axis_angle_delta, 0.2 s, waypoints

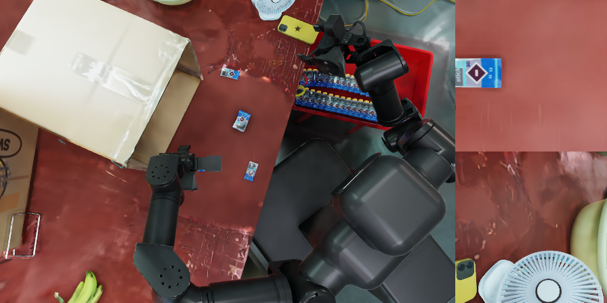R 461 -337 131, 78 21 -59, 27 -96 2, 105. L 428 231 61, -8 -9 -99, -72 70 0, 45. Camera 298 182 1181, 7 -7 -100, -70 -71 0

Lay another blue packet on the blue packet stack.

left position: -0.3 -0.5 -1.9; rotation: 0.10 -0.28 0.96 0.2; gripper: 4.6
